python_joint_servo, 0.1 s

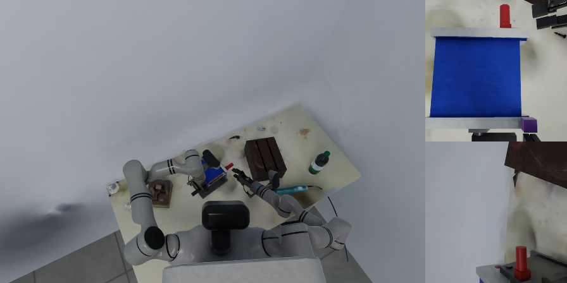R joints 7 80 -136 -107 -9 11 144, 393 -113 144, 71 55 -43, -35 -25 -90, 38. L joints -74 -85 127 93 100 90 156, 315 56 169, 8 -11 -99, -81 -58 0, 4. Camera -146 48 1287, 54 -4 -84, -4 -100 2
right.servo_j([0.124, 1.401, -2.366, -1.876, -0.149, 0.185, 2.510])
right.gripper.move(0.038)
left.servo_j([-1.299, -1.484, 2.209, 1.627, 1.751, 1.570, 2.723])
left.gripper.move(0.004)

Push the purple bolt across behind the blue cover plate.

right.servo_j([0.181, 1.375, -2.381, -1.885, -0.109, 0.250, 2.528])
left.gripper.move(0.003)
